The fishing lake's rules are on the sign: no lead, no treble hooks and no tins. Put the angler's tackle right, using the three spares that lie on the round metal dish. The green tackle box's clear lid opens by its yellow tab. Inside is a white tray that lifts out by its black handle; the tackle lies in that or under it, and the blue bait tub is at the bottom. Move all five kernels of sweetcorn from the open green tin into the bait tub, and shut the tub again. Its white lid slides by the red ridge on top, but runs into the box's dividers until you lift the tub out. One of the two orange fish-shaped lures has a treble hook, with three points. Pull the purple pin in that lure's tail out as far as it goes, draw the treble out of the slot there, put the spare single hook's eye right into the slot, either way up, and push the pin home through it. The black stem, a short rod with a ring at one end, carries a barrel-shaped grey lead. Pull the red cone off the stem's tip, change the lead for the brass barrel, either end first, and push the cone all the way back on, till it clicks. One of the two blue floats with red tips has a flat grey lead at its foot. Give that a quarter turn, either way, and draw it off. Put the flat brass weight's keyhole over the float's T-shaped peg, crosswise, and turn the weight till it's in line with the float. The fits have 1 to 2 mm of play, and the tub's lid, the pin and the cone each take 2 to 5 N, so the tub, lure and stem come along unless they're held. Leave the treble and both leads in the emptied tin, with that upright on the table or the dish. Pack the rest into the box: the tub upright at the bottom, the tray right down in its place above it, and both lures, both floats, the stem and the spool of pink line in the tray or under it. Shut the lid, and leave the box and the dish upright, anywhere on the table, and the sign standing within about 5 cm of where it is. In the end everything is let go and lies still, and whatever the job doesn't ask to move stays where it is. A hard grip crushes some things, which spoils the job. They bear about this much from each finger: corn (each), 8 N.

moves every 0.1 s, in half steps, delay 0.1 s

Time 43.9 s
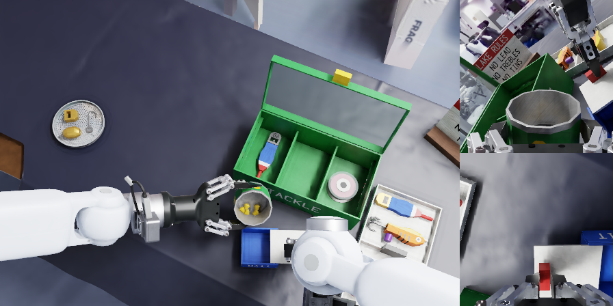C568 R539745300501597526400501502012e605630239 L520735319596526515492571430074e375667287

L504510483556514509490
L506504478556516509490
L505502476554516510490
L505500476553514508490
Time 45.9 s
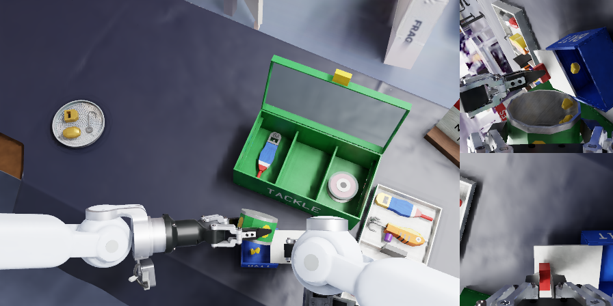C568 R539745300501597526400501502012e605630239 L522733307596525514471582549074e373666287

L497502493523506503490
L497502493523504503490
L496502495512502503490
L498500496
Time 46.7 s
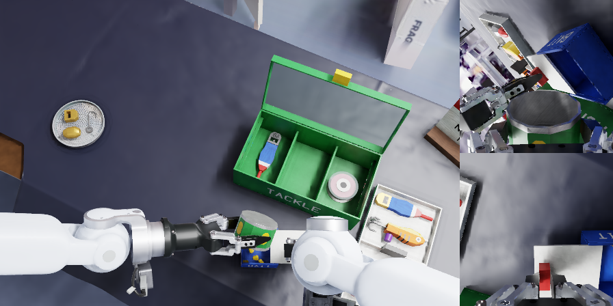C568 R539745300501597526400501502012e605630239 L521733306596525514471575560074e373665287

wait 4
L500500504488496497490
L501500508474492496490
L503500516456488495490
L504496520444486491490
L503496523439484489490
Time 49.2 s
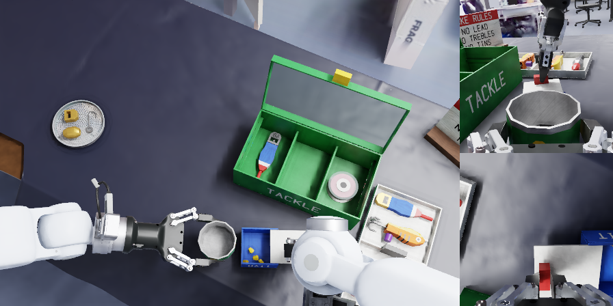C568 R539745300501597526400500502012e605630239 L503742301596529498497503400074e366662279

L504548500e513538499
L503536497e507530497
L501522502
L499514503
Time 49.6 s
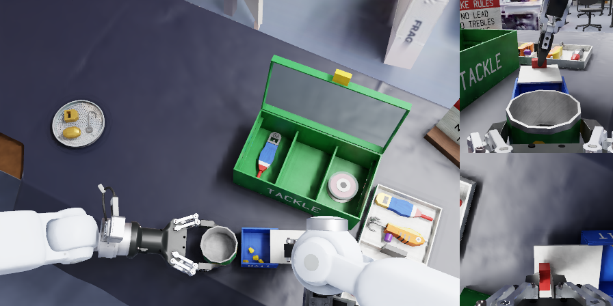C568 R539745300501597526400500502012e605630239 L503750301596529498498501400074e368667280

L501510502
L500506500
L498504501
L498504501
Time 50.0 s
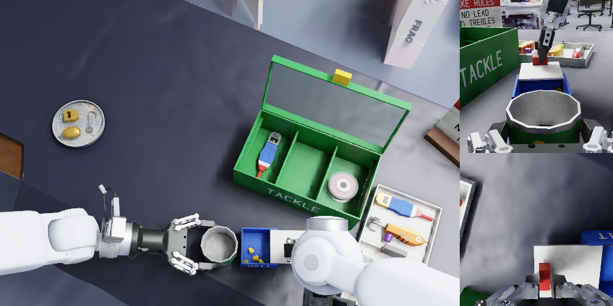C568 R539745300501597526400500502012e605630240 L504750301596529498498501400074e369668280

L498504501
L497504499
L497504499
L498504501
L498504501
R485498500 L498504501
R470498502
R460498502 L498504501
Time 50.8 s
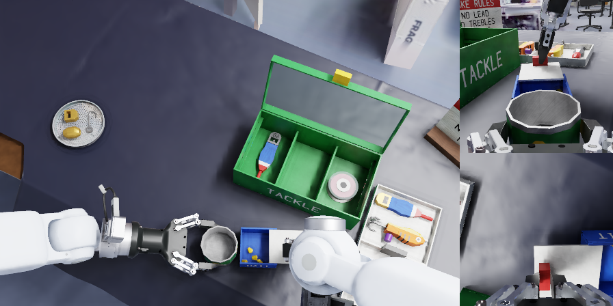C568 R537745300502597526400501503012e603630241 L504750301596528498498501400074e369668280

R458498503 L498504501
R455498502
R455498502 L498504501
R457498501
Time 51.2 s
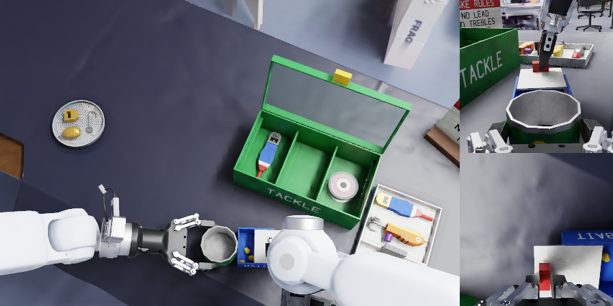C568 R529745301502597526400501503012e599631247 L504750301596528498498501400074e369668280

R458498503 L498504501
R466498502
R475498502e493512509
R479498502e496512506 L498504501
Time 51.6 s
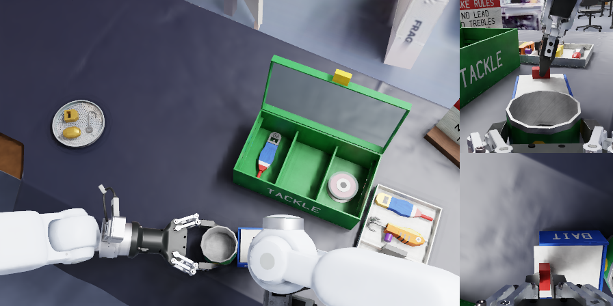C568 R524745301502597526400501503012e596632251 L504750301596528498498501400074e369668280

R477498501
R486498502
R486498502
R486498502
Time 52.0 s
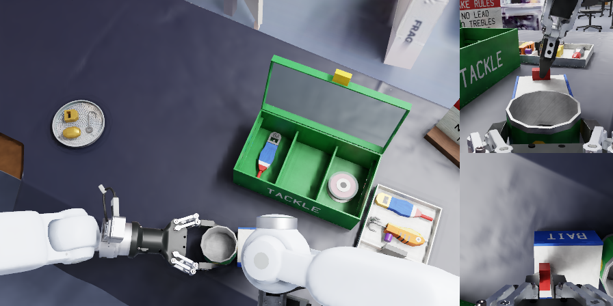C568 R523745301503597526400502503012e596633252 L504750301596528498498501400074e369668280

R486498502
R486498502
R486498502
R487498501
R487498501
R486498502
R486498502
R494498501
R503498501
R502480499
R500460500
R497432503 L497504499501500502517
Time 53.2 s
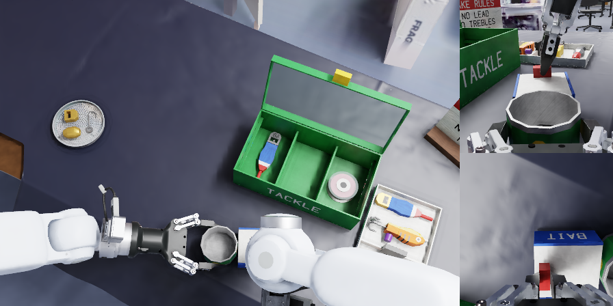C568 R523742300501597525400501503012e597631250 L504750301596528498498501400074e369668280

R500416504 L497504499501500502516
R509414522503504501490 L499500498498500501514
R520418537503510501490
R541426570503520501490 L477490501
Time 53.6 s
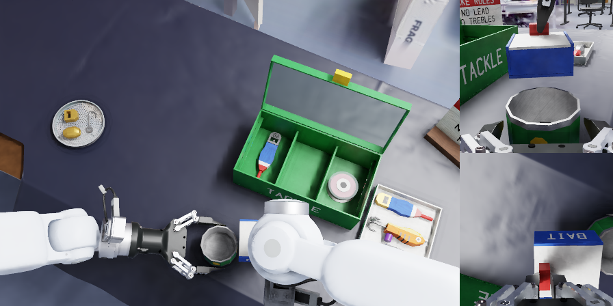C568 R526725304502597525400500507012e598623247 L503751301596529498498500400089e367665279

R554430592503526501490 L452482501
R569454610502530499490 L431476506504502500500
R574474616504530498490 L425472502507504501500
R574496612502528499490 L448470511523512503500
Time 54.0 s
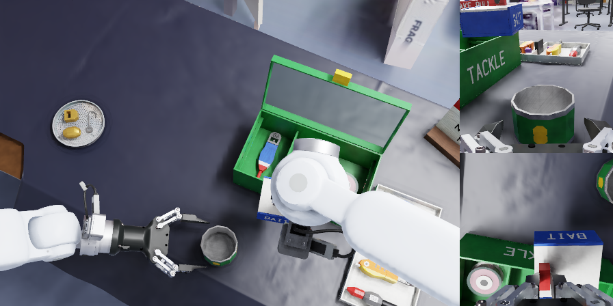C568 R538717325507597525403500526012e596620248 L489747302595531497495506400089e364659276

R572508606500528500490 L480468515534520503500
R558514584500524500490 L500454530549526503500
R545514564500518500490 L499450538561530505500e491484489
R524508531500510500490e488494512 L501442543564532503500e491486489
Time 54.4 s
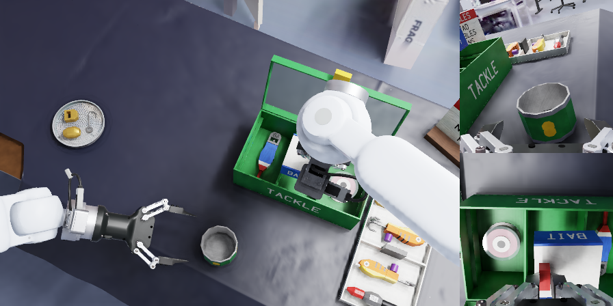C568 R548719339510597523408501538012e592622252 L487741306593536491477535409089e361654274

R509502511e493486503 L501444539562532504500
R503498503 L501444539563532506500
L501442539565534505500
L503442538564534503474
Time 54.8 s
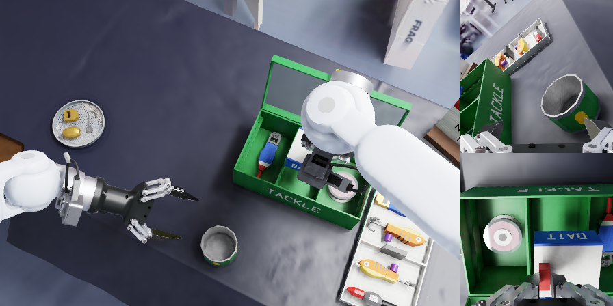C568 R549720340511597523408501540012e591621254 L486732313588546487455569442089e360651273

L501444539562534504474
L500442537562534504460
Re497486499 L501442539564532503463
Re497486499 L502444536565532505473
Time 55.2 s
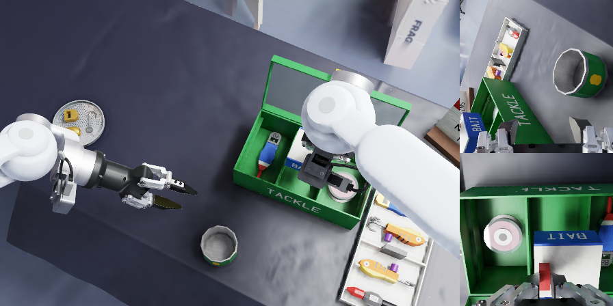C568 R549720340510597523408500540012e591621254 L485723320582556489444582491043e360648273

L502444534563534506488
L503442533561534505500
L502444534561532505500
L502454525549526503500
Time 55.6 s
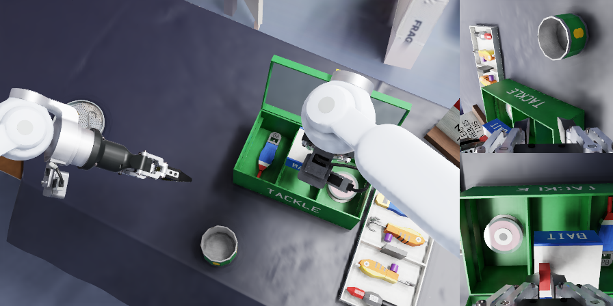C568 R549720340511597523408501540012e590620254 L484714327578563497443572541032e359647272

L503464516536518502500
L503480507518510501500
L503488503506504498500
L503494501
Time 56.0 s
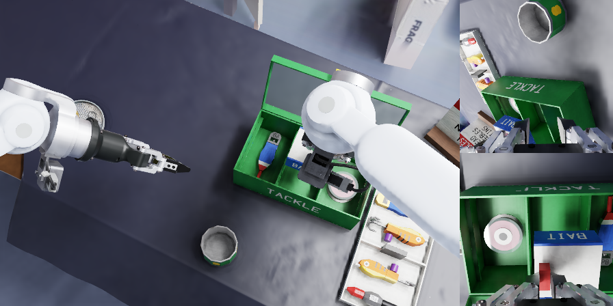C568 R549720340511597523408501540012e590620254 L484710329577564500447564556032e359646272

L503496501
L503498501
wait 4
R502522499501498502490
R502544499
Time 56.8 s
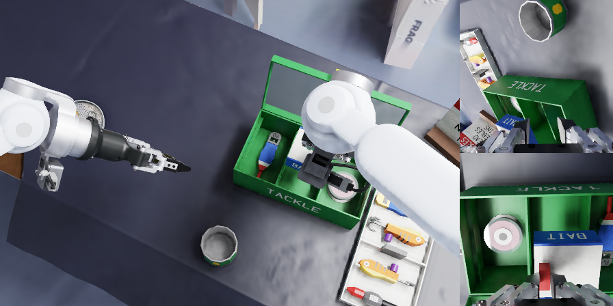C568 R549722341510597524408499540012e590622254 L485709329577564500447564556032e359646272

R506562493
R502564495
R500566496
R500568496
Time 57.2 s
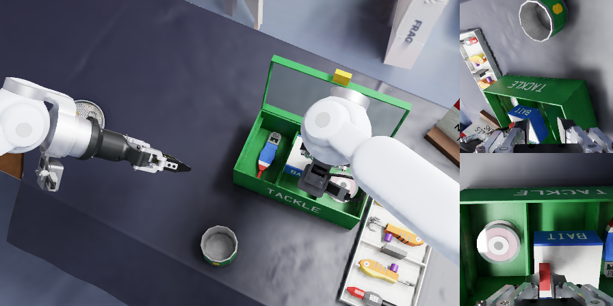C568 R549734341510597524408499540012e591628255 L485709329577564500447564556032e359646272

R500560496e502546506
R501550497e503544503
R497532499
R498518501
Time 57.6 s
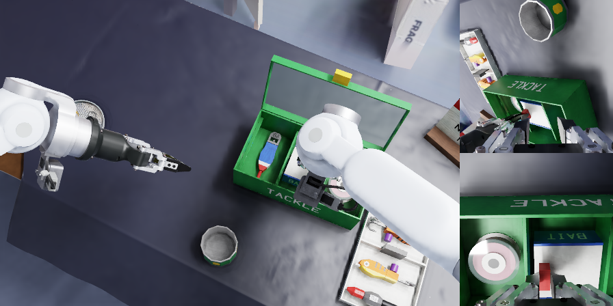C568 R549743340510597523408500540012e590634257 L485709329577564500447564556032e359646272

R499510503
R498510501
R500506500
R499504498
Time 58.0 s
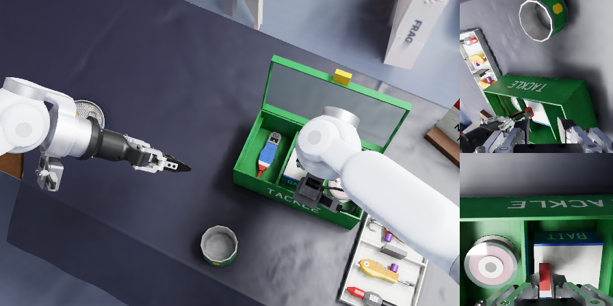C568 R549744340510597524408500540012e590635257 L485709329577564500447564556032e359646272

hold
hold
R502502499502498499514
R502502499502498499510
R500502496500500500508
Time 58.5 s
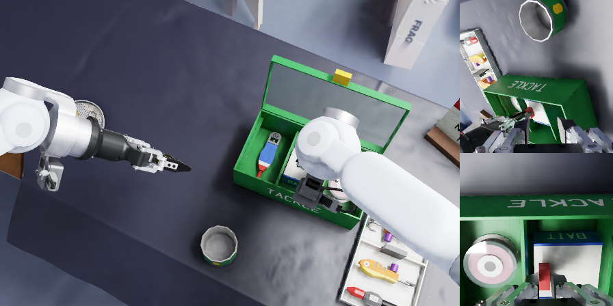C568 R549744340510596525408500539020e590635257 L485709329577564500447564556032e359646272

hold
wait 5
R500480500
R500460500
R499432503
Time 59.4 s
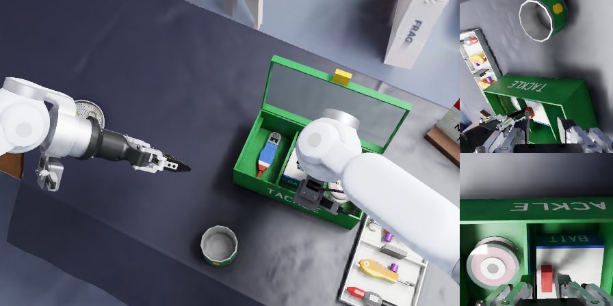C568 R550740339510597524408500539021e592632255 L485709329577564500447564556032e359646272

R499418498501502502500
R511434476500518504500
R523458451498532505500
R538478416495550509500
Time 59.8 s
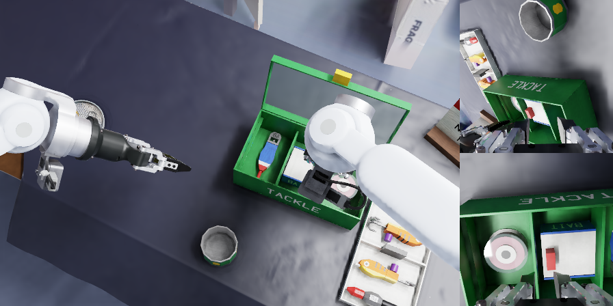C568 R553730334511597521414498551021e596627250 L485709329577564500447564556032e359646272

R546480398497562512500
R552486387497566512500
R546490385495564513500
R546500385495564513500
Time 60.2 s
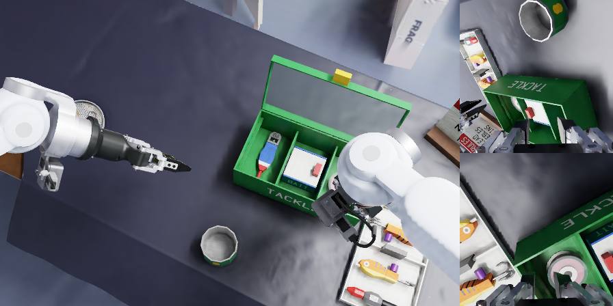C568 R563727312511599513448495585021e607626235 L485709329577564500447564556032e359646272

R550506387495566513500e544490405
R548522388495568513511e538496406
R553536390494568511511
R546554393492566512508
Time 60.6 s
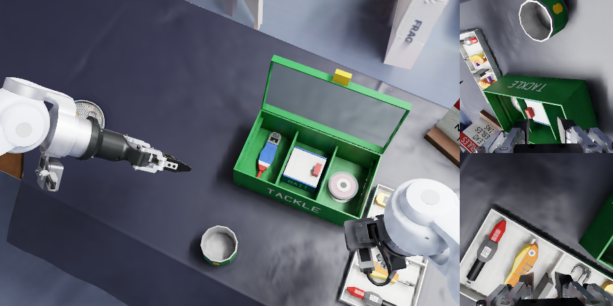C568 R576732287505600504503496600030e616629214 L485709329577564500447564556032e359646272

R541564402494564511500
R531556424495550509500
R521542443495536509500
R511518474497518503500
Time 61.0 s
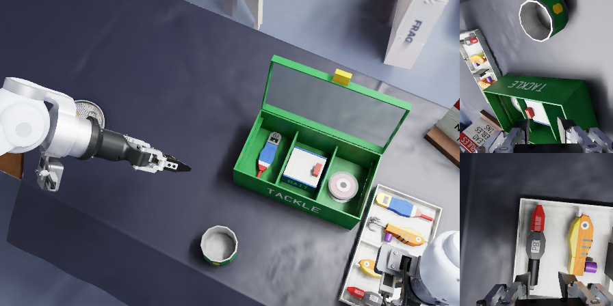C568 R581742274499600500535500594031e619631202 L485709329577564500447564556032e359646272

R511504491
hold
hold
hold
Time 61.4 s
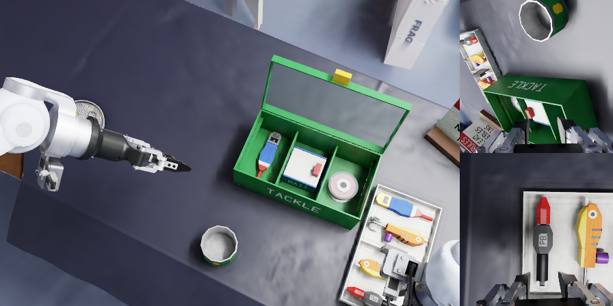C568 R582743273500600500536500593031e618627203 L485709329577564500447564556032e359646272

hold
R498518501502502499494
R494536502502504499494
R496546495
R501546497
R501536497
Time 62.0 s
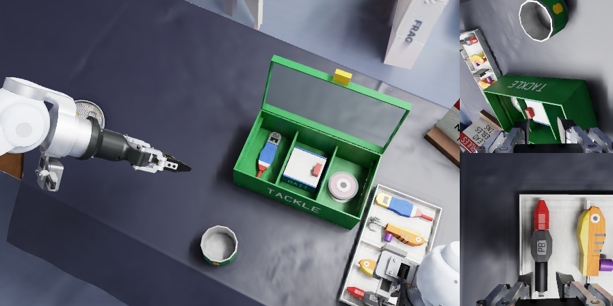C568 R581751273500600501537499593026e618628207 L485709329577564500447564556032e359646272

R501524497
R500514500e494484518
R501508502e493476518
R507502501500500500480
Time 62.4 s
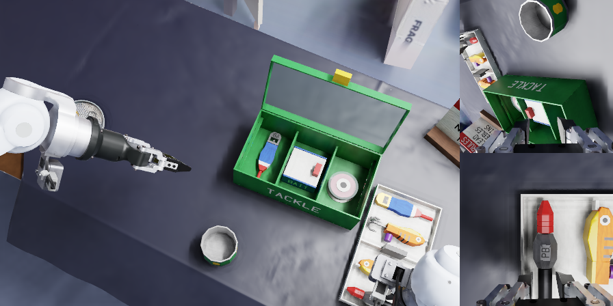C568 R580754273500600500537500593026e617628209 L485709329577564500447564556032e359646272

R504502500500502500480
R502500499500502500487
R502500499500500500492
R500500500500500500492
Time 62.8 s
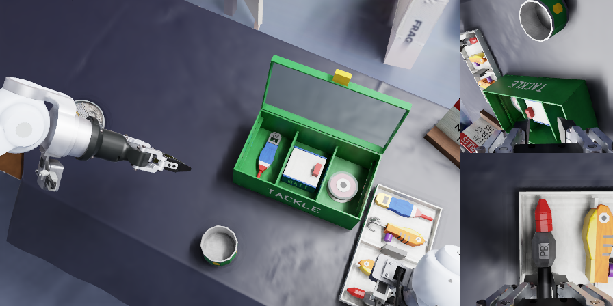C568 R581754273500600500538500593015e617626209 L485709329577564500447564556032e360647273

R500500500500500500492
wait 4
R500478500 L522496495
R500456500 L544492492
R494436507501504502490 L580482483
R489426509502508506490e492454482 L602478480
R466440528504522516490e493466490 L620474475
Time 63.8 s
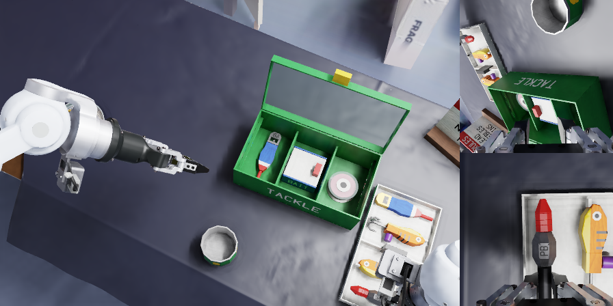C568 R578742274495600501544501590015e617622206 L502707327577564500447564555032e366654281

R451462538504534524490 L622474474
R435470552503544533490 L612480478
R428466561505552537490e493484509 L600488479
R425464564505554537490e497492503 L571508489e553512547
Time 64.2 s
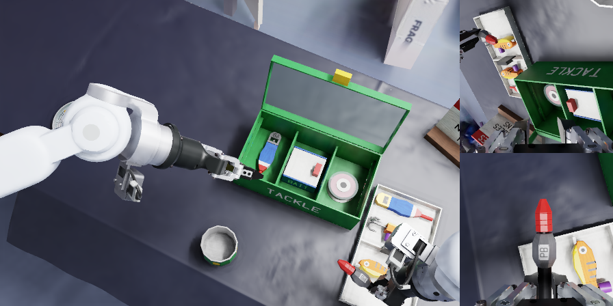C568 R563735284472596509570514570015e616620205 L523703322578563500448564556032e378663292

R427466559505554537490 L550524496e538502534
R422466557506556539490 L521524504
R418464557505556541490 L507512501
R412464555505552541490e505516496 L498504505
